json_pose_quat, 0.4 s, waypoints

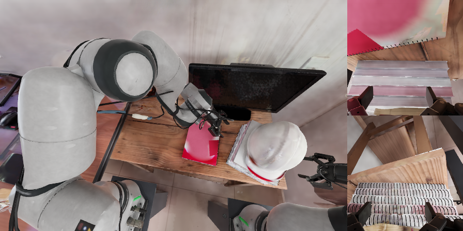R 266 -512 109, 25 60 -76, -92 38 0, 89. L 407 -174 108, -28 -70 -66, 93 -37 1, 89. Camera 73 10 829, 48 16 -86, 17 -98 -8
{"right": {"position": [0.266, -0.512, 0.109], "rotation": [0.287, -0.522, 0.780, 0.191], "gripper": 0.089}, "left": {"position": [0.407, -0.174, 0.108], "rotation": [0.233, 0.756, 0.510, -0.340], "gripper": 0.089}}

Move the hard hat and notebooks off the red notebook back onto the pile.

{"right": {"position": [0.262, -0.515, 0.116], "rotation": [0.284, -0.523, 0.780, 0.195]}, "left": {"position": [0.407, -0.168, 0.116], "rotation": [0.229, 0.756, 0.510, -0.339]}}
